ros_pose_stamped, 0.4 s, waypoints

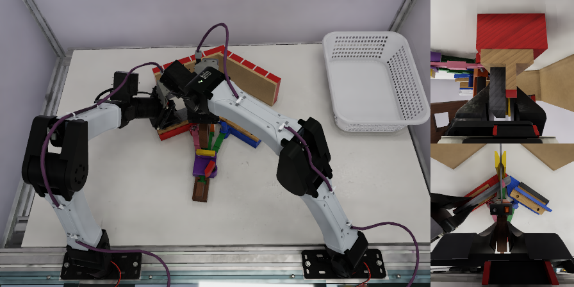R 359 37 132, 55 -6 -83, -10 -100 1, 22. L 412 126 66, 35 -79 -50, 92 40 0, 22. Camera -177 -14 929, 50 3 -87, 0 -100 -3
right_pose: {position: {x: 0.3594, y: 0.0370, z: 0.1320}, orientation: {x: 0.956, y: -0.046, z: 0.289, w: 0.018}}
right_gripper: {position: 0.0219}
left_pose: {position: {x: 0.4123, y: 0.1256, z: 0.0658}, orientation: {x: 0.476, y: 0.725, z: -0.271, w: 0.418}}
left_gripper: {position: 0.0219}

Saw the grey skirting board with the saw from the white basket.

right_pose: {position: {x: 0.3534, y: 0.0370, z: 0.1320}, orientation: {x: 0.958, y: -0.049, z: 0.283, w: 0.016}}
right_gripper: {position: 0.0000}
left_pose: {position: {x: 0.4119, y: 0.1264, z: 0.0660}, orientation: {x: 0.476, y: 0.725, z: -0.272, w: 0.418}}
left_gripper: {position: 0.0000}
